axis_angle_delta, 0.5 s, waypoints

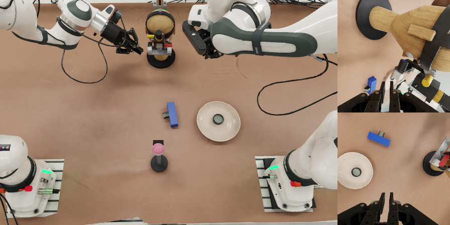R 393 -179 299, 8 3 -100, 88 48 8, 14. L 502 89 192, -25 -79 -56, 30 -62 73, 14. Camera -202 -9 1072, 42 -2 -91, -3 -100 1

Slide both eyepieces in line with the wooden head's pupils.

right position: -0.6 -3.1 1.7; rotation: 0.03 0.11 -0.99 43.3; gripper: 1.3
left position: 0.5 -1.1 -0.9; rotation: -0.07 -0.85 -0.52 3.6; gripper: 1.3
